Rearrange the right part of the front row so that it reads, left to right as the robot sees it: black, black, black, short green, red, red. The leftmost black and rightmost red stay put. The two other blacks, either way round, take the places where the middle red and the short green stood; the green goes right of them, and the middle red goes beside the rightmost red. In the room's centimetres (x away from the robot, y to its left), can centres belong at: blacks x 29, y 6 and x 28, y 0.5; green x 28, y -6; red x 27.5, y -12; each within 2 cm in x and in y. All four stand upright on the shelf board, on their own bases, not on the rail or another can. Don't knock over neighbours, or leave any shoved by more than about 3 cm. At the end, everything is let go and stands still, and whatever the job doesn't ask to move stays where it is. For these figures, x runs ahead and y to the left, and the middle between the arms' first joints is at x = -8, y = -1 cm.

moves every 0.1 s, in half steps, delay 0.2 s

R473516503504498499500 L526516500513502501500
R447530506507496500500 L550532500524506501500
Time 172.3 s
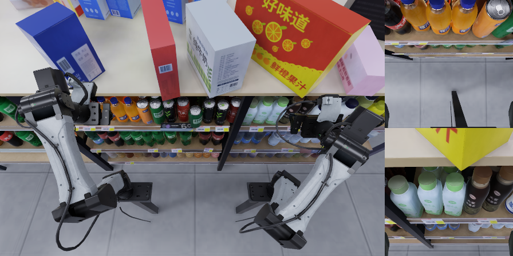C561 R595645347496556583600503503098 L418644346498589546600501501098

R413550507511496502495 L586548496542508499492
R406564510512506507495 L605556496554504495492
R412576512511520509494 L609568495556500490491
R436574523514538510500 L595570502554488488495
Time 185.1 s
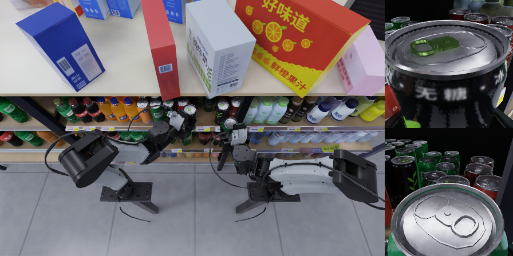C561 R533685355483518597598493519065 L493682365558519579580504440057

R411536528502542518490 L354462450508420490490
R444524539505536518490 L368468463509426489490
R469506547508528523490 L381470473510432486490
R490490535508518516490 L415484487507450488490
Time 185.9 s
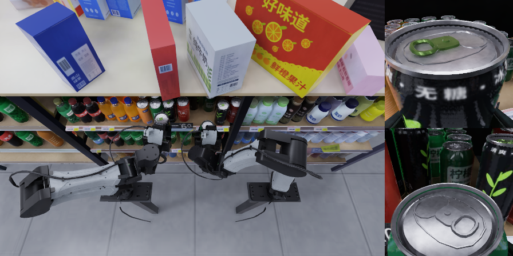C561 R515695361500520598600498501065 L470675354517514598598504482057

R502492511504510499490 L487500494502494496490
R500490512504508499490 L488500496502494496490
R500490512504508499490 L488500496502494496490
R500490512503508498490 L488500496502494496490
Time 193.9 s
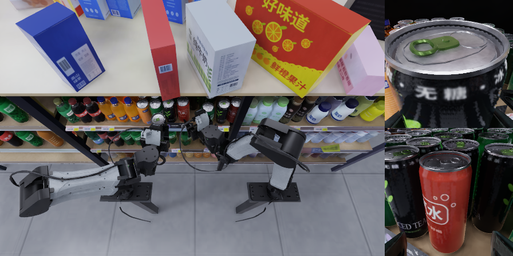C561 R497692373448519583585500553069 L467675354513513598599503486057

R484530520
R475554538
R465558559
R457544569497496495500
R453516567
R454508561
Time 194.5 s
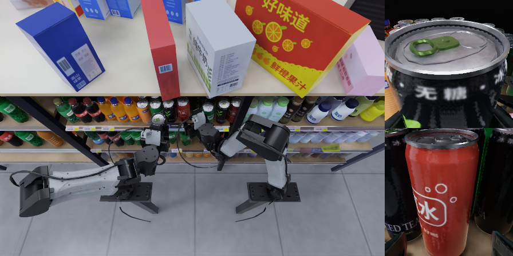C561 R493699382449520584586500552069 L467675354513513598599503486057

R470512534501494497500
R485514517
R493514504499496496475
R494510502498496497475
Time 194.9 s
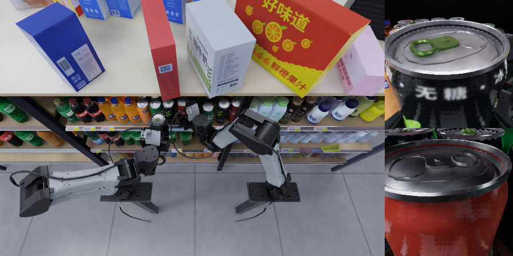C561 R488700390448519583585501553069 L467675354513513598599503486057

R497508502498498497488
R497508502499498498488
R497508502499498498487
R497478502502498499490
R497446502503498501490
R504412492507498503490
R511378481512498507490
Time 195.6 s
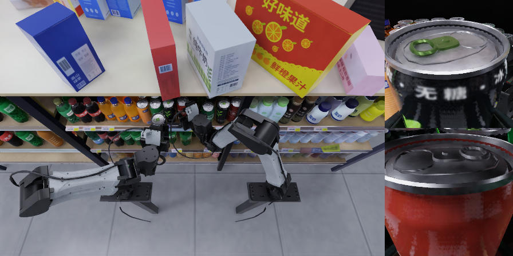C561 R487700390448521583585500553057 L467675354513513598599503486057

R531382446515498512490
R551404414513500513490
R579438402508506509490
R597458407505512504490
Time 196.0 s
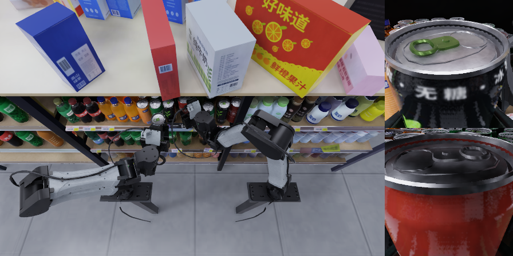C561 R492688383447519583584499554057 L467675354513513598599503486057

R626448433504526507490 L529512507497492499490
R647438454504538509490 L559526516496486501490
R658436463504544509490 L590544534491476504490
R662438465502546511490 L608536551492468496490
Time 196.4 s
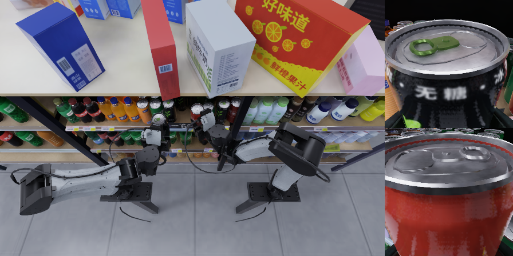C561 R510685369453522586587496549057 L471678354512514598599504488057

R662444465502546511490 L585508564499470484490
R660444466504546514490 L554496567506476480490
R658446467504546514490 L516486549506482484490
R659452469504548514490 L501488531504488495490
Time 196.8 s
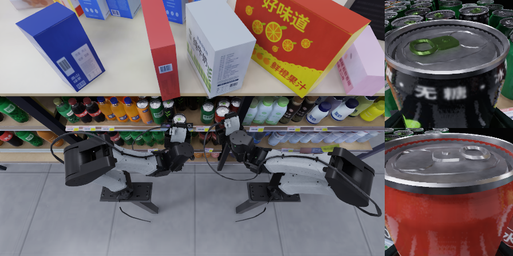C561 R535679362472525593595494531057 L487687362502520598600505497057

R633458477506542513490 L499486517503492498490
R606466483506536513490 L502484513502494496490
R562476493505524511490 L502486513502494496490
R533478500507516510490 L502486513502494496490
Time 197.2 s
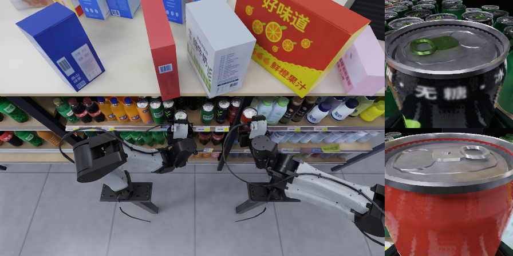C561 R557673356490524596599495512057 L487687364499519598600504500057

R516476502507510510490 L502486513503494498490
R513478501506508508490 L502486513503494498490
R513478501506508508490 L502486513503494498490
R513478501507508507490 L500486514503494498490
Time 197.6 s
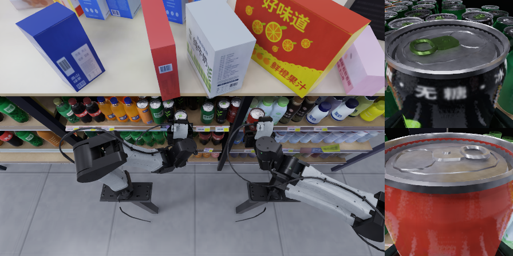C561 R559673356493525597600496509057 L487687364500519598600504500057

R513476501507508507490 L502488513503494498490
R513478501507508507490 L500488514502494499490
R511478502507506507490 L499490513501494502490
R511478502507506507490 L499490513502494499490
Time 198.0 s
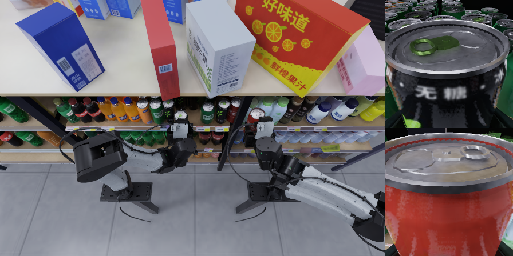C561 R560673356493524597600497508057 L487686364500519598600503500057

R511480502507506507490 L499490513502494499490
R508480502506506506490 L500488512502494499490
R508482502506506506490 L499490513502494499490
R508482502506506506490 L499488513502494499490
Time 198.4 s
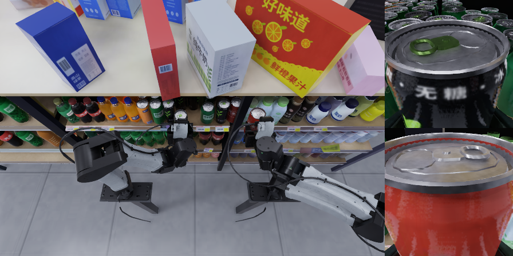C561 R560673356493524597600497508057 L487686364500519598600503500057

R508482502506506506490 L500490512503494501490
R508482502506506506490 L499490513502494499490
R508482502506506506490 L499490513503494501490
R507484500503504505490 L499490513502494499490
R506486501503504505490 L499490513501494502490
R503488501 L499490513501494502490
R503490501 L499490513501494502490
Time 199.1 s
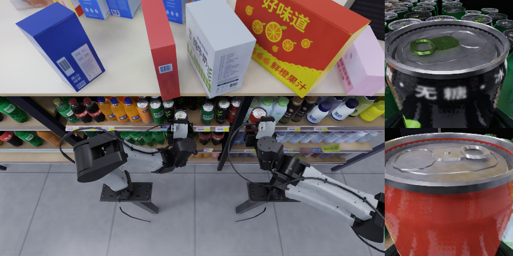C561 R561672356495522597600498506057 L488686364500519598600502500057

R503490501 L499488513502494499490
R500490500 L499488513502494499490
R500490500 L499488513502494499490
R500490500 L499488513502494499490
R500490500 L500488512502494499490
R500492500 L502490511
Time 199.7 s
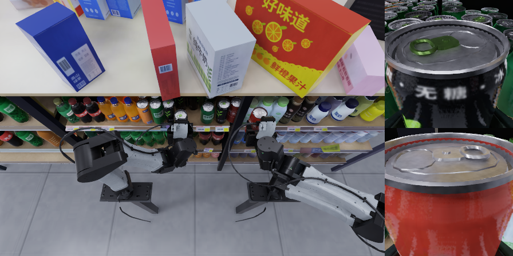C561 R561672356495522597600498505057 L487686365499519598600503500057

R500492500 L502492506
R500492500 L499496506
R500492500 L499496506
R500492500 L497496535
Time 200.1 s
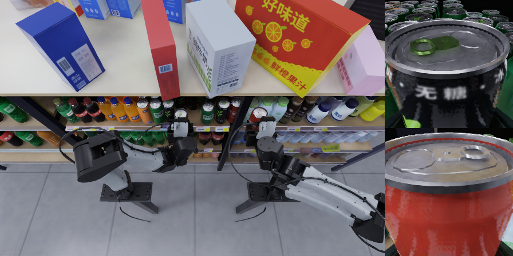C561 R561672356495522597600499505057 L488685365499518598600502501057

R500492500 L497494564503496501490
R498492501 L502494590
R498494501 L510496594500504507490
R498494501 L515504595500508507490
R498494501 L518510593500512507490
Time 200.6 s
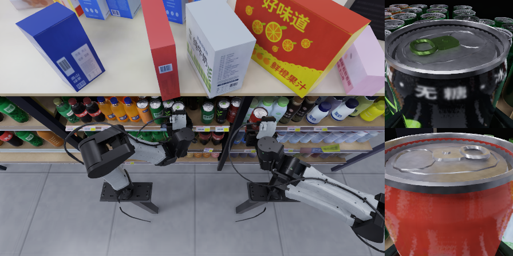C561 R561672356495522597600499505057 L485685378492517598600500508057

R498494501 L511540567498510508490
R498494501 L500564543497504507490
R498494501 L499578517496502508490
R498494501 L498578508494502506490
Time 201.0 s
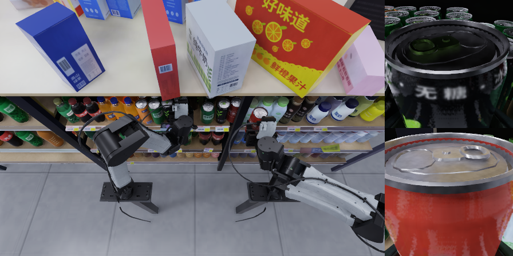C561 R561672356495522597600499505057 L487689389496516599600500504057

R498496501 L494548506
L491528504
L489526502494500506514
L489526502494500506507
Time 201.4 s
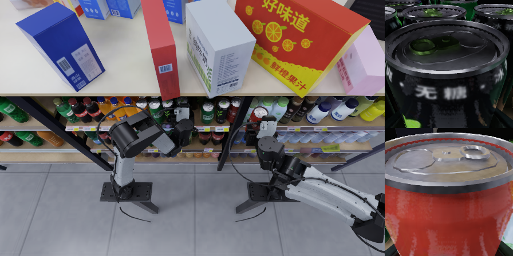C561 R561671356495521598600500505057 L488696390497516599600500503057

L489526502494500506500
L487528502493498507500
L488526500494498506500
L487526502494498506500
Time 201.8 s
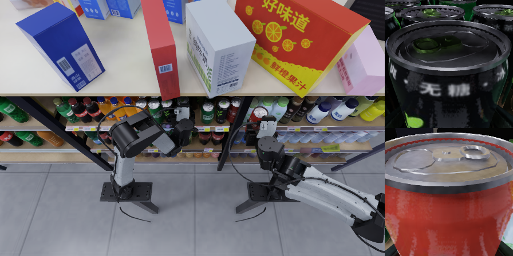C561 R561671356495521598600500505057 L489696390498516599600500502064

L488526500494498506500
L488514474494498506500
L489502447494498506500
L500488413494502506500
L513472393495504503500
L559476404497516502500
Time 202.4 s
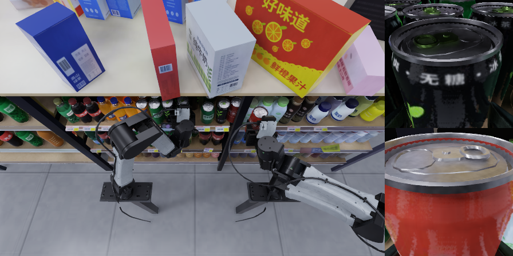C561 R561671356495521598600500505057 L489694385497517599600502502064

L592484422500524500500
L617496437497532502500
L636494444497536502500
L639506454496536505500
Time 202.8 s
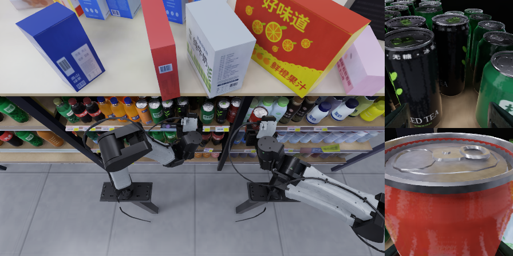C561 R561671356495521598600500505057 L503688371509516598600501491064

L643516463496538508500
L610530492495530511500
L579540518496524512500
L544542516496518512500
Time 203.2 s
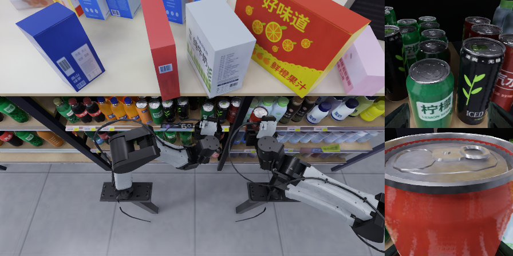C561 R561671356495521598600500505057 L524685367524515596597497477064

L524536508496514512500
L514526500497512509500
L513522498497510509500
L512522500497510509500
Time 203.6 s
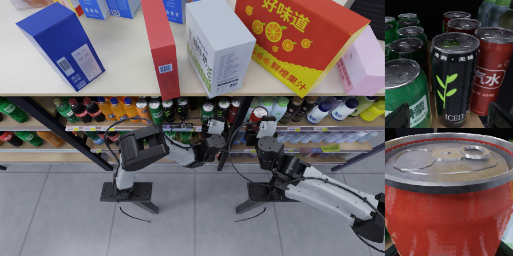C561 R561671356495521598600500505057 L528687369527516595596500473064

L511522498497508507500
L509522499497508507500
L509522499497508507500
L509522499497508507500
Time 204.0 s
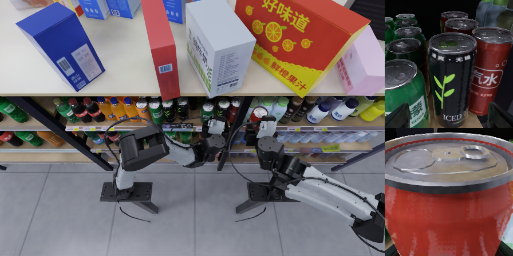C561 R561671356495521598600500505057 L528687369528516595596500472064

L509522499498508508500
L509522499497508509500
L509524499497508509500
L509524499496508508500
L509524499496508508500
L509524499496506508500
L507524500497506509500
L506524498496506508500
L506526498497508509500
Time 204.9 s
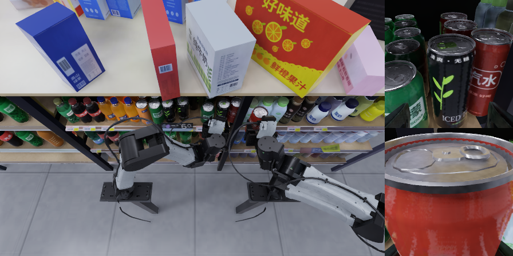C561 R561671356495521598600500505057 L529687369528516595596499472064

L506526498497508509500
L506526498497508509500
L506526498497506509500
L506526498497506509500
L506526498497506509500
L506526498496508508500
L506526498496508508500
L506524498496506508500
L503524498498506508500
L503524498497504507500
L503522498497504507500
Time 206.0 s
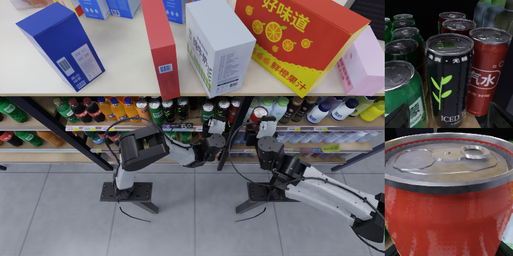C561 R561671356495521598600500505057 L529687369529516594596500471064

L503522498497504507500
L503520498497506507500
L503520498497506507500
L508540512497504507500
L513558523497504507500
L518572541497504507500
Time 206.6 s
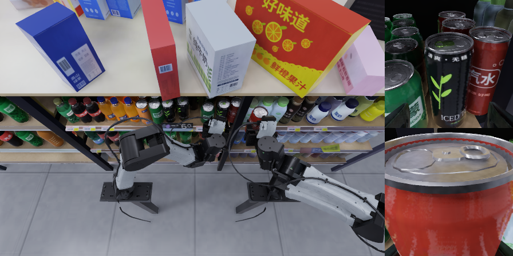C561 R561671356495521598600500505057 L529688369529516594596500471064

L521570551498506508500
L527548559497508507500
L531532561497508507500
L529520555499508506500
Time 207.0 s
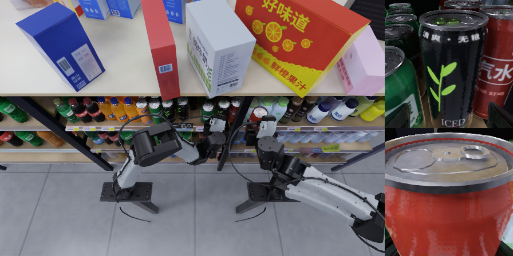C561 R561671356495521598600500505057 L531697377527517595596501472064

L523522549497508507500
L514528529497508509500
L509528513497508509500
L505528504497506509479
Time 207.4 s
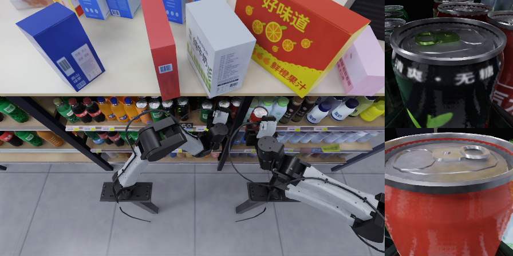C561 R561671356495521598600500505057 L535696386528515595596499472064

L506526501496506508479
L506526501496506508486
L504526502496506508486
L504526502496506508486
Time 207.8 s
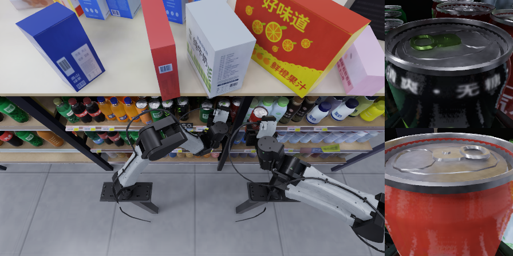C561 R561671356495521598600500505057 L535696386528516595596500471057

L503498498500506507490
L501470494503506505490
L489458462505506504490
L476446432507506503490
L447442408507502500490
L429438396508498497490
L397434410506492494490
L373432428507486493490
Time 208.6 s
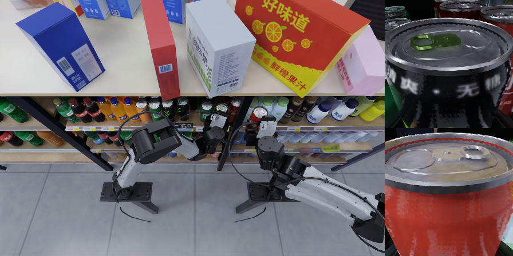C561 R561671356495521598600500505057 L529694374531517594595505468057

R476518499 L359432442506482491490
R451536501502504499490 L359438442505482489490
R420574498501508497490 L362444440503482491490
R410606497499514491490 L364452439502484492490
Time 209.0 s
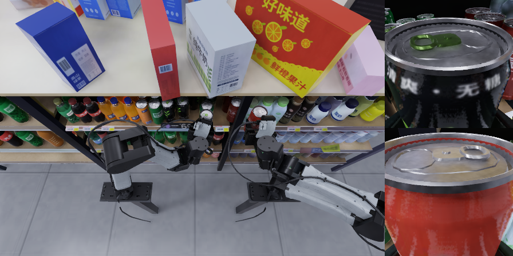C561 R556670357493519598600503506057 L508685364525515596596506474057

R415624498500520488490 L389462451502486492490
R426620501500524488490 L411470463503488491490
R456578517504522495490 L449486476503492491490
R473532535510518508490 L468498485501494494490
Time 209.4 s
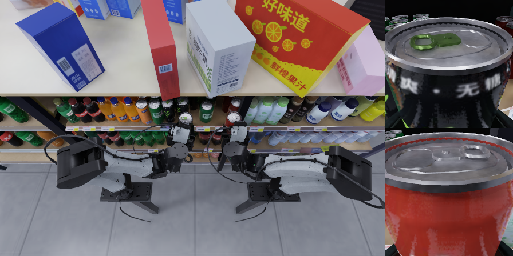C561 R536690358497523597600495504057 L490677356519514597598504480057

R500508526509514503490 L485506491
R518510510503510491490 L487506492
R522508497501508487490 L490504492
R521504496502506489490 L490504492
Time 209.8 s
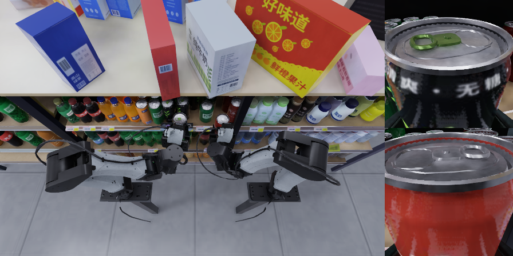C561 R530694363500519598600503499057 L487677355517513598598503482057

R519504497501506490490 L490504492
R519504497501506490490 L490504492
R519506497501506490490 L490504492
R519504497502506492490 L491502494
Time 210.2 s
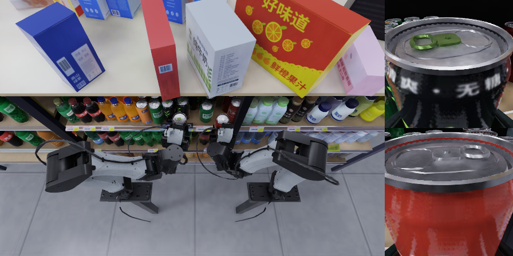C561 R530694363500519598600502499057 L487677355517513598598503482057

R519504497502506492490 L495500496
R519504497502506492490
R519504497502506492490
R519504497502506492490
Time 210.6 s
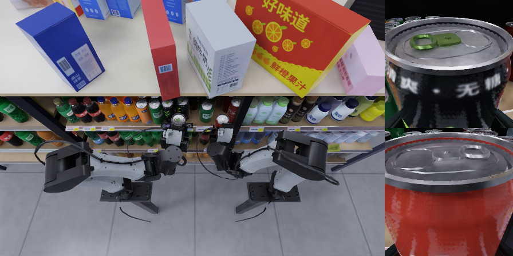C561 R530694363500519598600502499057 L486677354517513598598502483057

R519506497502506492490
R517506496500504493490
R517508496500504493490
R517506496500504493490
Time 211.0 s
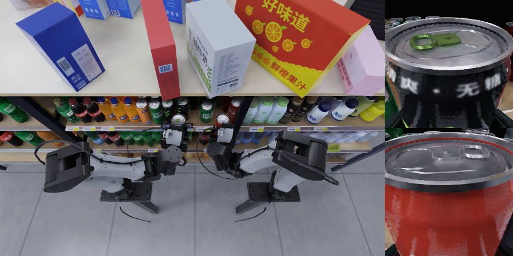C561 R530693363501519598600502498057 L486677354517513598598502483057

R517506496500504493490
R517506496500504493490
R517506496500504493490
R517506496500504493490
R517508496500504493490
R514508496498502494490
R512508497498502494490
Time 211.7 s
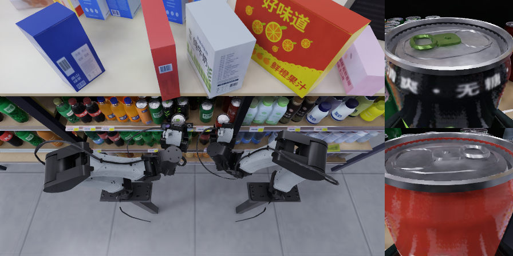C561 R531693363503518598600501497057 L486677354517513598598502483057

R509508496
R509504496
R508506497
R508504497
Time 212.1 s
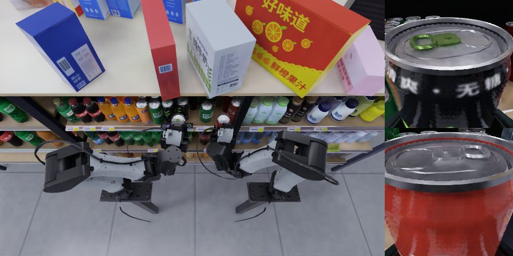C561 R531693363503518598600499497057 L486677354517513598598502483057

R508504497
R512506526
R516506554
R516514578497498492490
R503520584494492487490
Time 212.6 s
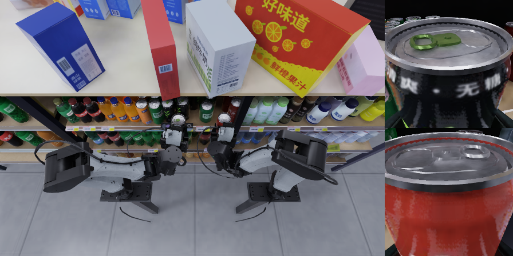C561 R533692367507516598600504493057 L486677354517513598598502483057

R486520588493486490490
R473514590495484496490
R468530564497482499490
R472546538497484499490
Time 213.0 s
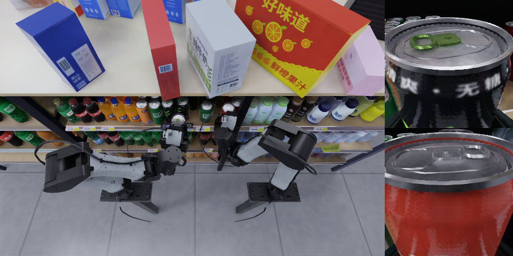C561 R537696382511518598599499490057 L486677354517513598598502483057

R477542515496486498490
R482524509497488499490
R486514504497490499514
R487516502496490498508
